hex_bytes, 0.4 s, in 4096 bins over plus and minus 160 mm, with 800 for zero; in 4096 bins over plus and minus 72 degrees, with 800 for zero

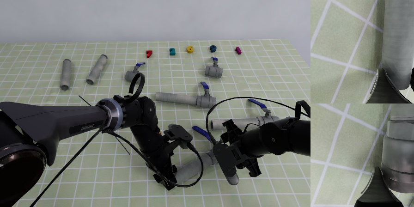R 189 527 244, -18 92 33, -40 -38 83, 43. L 19 522 163, 29 89 -35, 39 -44 -81, 32. Camera 551, -2 78 62, 100 2 0

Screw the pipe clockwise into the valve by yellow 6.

8008008007FE7FD802B2282686C813BFC7F7848C98
